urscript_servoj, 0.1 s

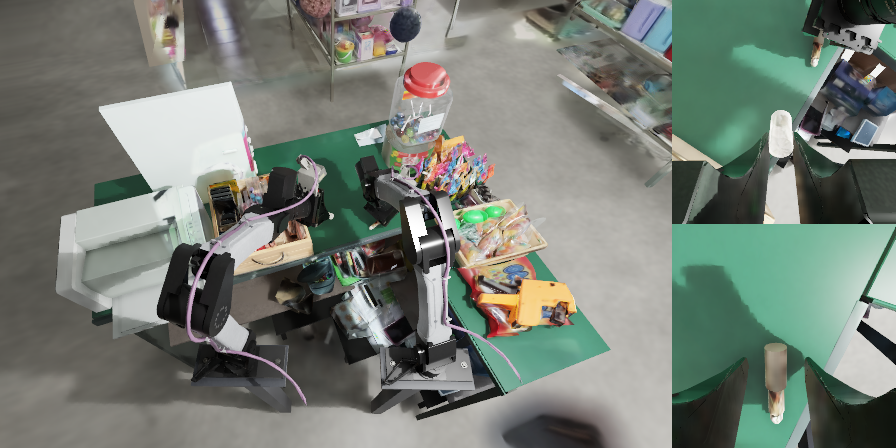R joints 18 125 90 -43 27 64, 435 -142 20, 32 -38 -87, -76 -65 0, 42. L joints -18 87 53 -1 26 -2, 365 38 141, 57 -63 -53, -58 -76 29, 17. Camera -175 13 937, 54 -1 -84, 1 -100 2
servoj([0.3110, 2.1761, 1.5702, -0.7523, 0.4767, 1.1189]) # right
rq_move(131) # right
servoj([-0.3059, 1.5246, 0.9176, -0.0219, 0.4461, -0.0417]) # left
rq_move(206) # left

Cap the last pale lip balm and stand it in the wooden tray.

rq_move(255) # right
rq_move(255) # left
